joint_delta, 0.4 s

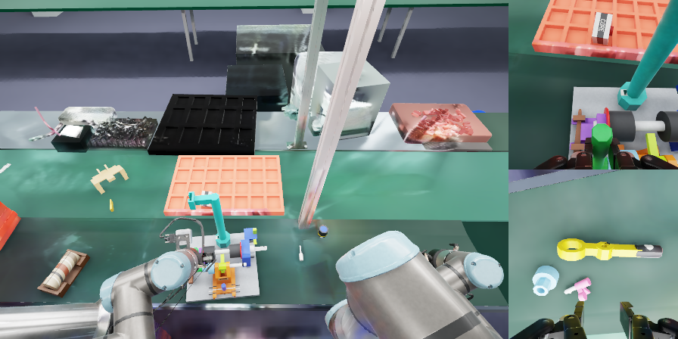R joints 26 -100 147 -157 -65 -53, 379 -531 94, 51 -9 -85, 14 99 -2, 43. L joints 23 -137 152 -114 -61 -253, 320 221 136, 50 5 -87, 15 -99 2, 20. Camera -59 10 974, 68 4 -73, 5 -100 0

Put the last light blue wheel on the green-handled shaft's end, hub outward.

R467546475485520476499 L499502499499500498480
